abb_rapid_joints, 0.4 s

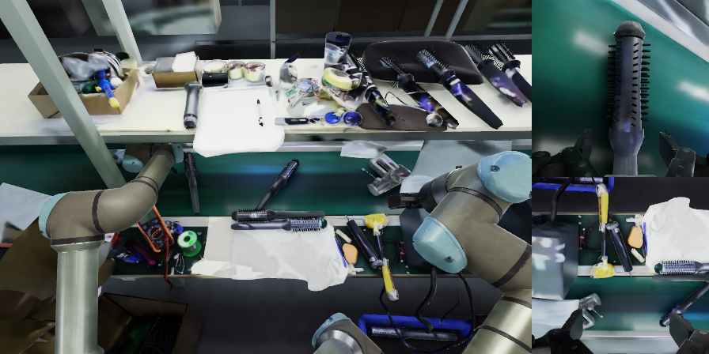R joints 44 -127 111 -96 -71 -42, 372 -367 427, 47 0 -88, -1 100 -1, 88. L joints 97 -33 54 -122 -115 166, 856 435 51, 23 -40 -89, 27 -85 45, 72. Camera -48 -27 997, 67 4 -74, 4 -100 -2
T_ROB_R: MoveAbsJ [44.4,-127.3,111.3,-95.7,-71.0,-41.8], vmax, fine, tool0;
T_ROB_R: g_MoveTo 87.6;
T_ROB_L: MoveAbsJ [97.5,-32.9,54.0,-122.2,-115.2,166.4], vmax, fine, tool0;
T_ROB_L: g_MoveTo 71.5;

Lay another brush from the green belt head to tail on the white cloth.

T_ROB_L: MoveAbsJ [96.7,-29.2,49.2,-120.2,-115.3,167.9], vmax, fine, tool0;
T_ROB_L: g_MoveTo 71.6;
